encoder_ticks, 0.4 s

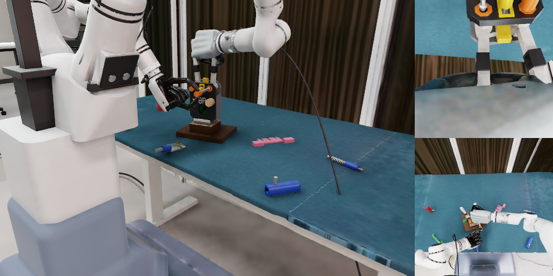R joints 86 -78 -20 -68 -96 73 -41, 469 27 245, 67 27 -69, -31 95 8, 13, tips -8 101 115, -25 112 146, -24 69 86, -40 74 73, -55 78 62. L joints -47 -92 -55 -116 -52 61 -25, 362 -4 171, 72 -69 0, -1 -1 -100, 15, tips -13 98 115, 3 115 148, 10 72 83, 28 75 80, 45 79 71. Camera -314 -648 377, 70 63 -35, 67 -74 0
3026,1156,1822,1269,960,2879,1576,13,-8,101,115,-25,112,146,-24,69,86,-40,74,73,-55,78,62,1508,1006,1426,725,1459,2737,1769,15,-13,98,115,3,115,148,10,72,83,28,75,80,45,79,71

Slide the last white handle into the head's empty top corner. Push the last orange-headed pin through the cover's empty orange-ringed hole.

3026,1156,1822,1269,961,2879,1576,0,-8,100,115,-25,113,146,-24,69,86,-40,74,73,-55,78,62,1505,1013,1422,743,1442,2727,1786,0,-13,97,115,3,115,148,10,72,83,28,75,80,45,79,71
